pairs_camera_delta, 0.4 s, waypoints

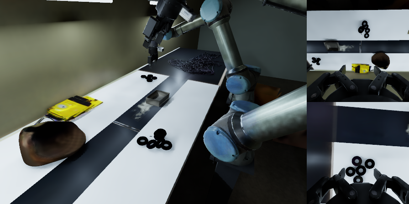R -3 -295 1366, 0 86 51, -41 46 -79, 88. L -7 -210 597, -41 64 65, -49 45 -75, 87. Camera 536, 0 -87 -50

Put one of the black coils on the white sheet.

R: position x=-85 y=+38 z=+68 rotation rx=-0.5 ry=-0.4 rz=-0.5
